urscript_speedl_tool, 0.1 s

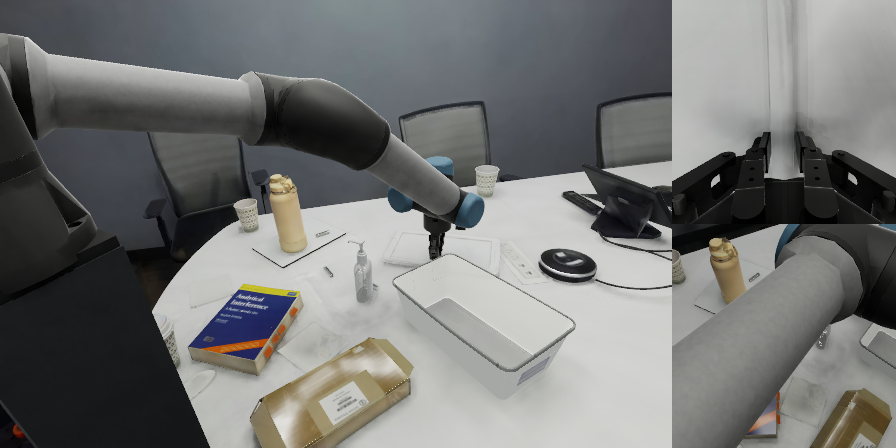R 229 613 903, 0 100 0, -38 0 -92, 23. Camera 645, -5 46 89, 99 11 0

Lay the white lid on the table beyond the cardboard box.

speedl(in_tool([0.002, -0.002, -0.006, 0.00, 0.00, 0.00]), a=5)
rq_move(143)
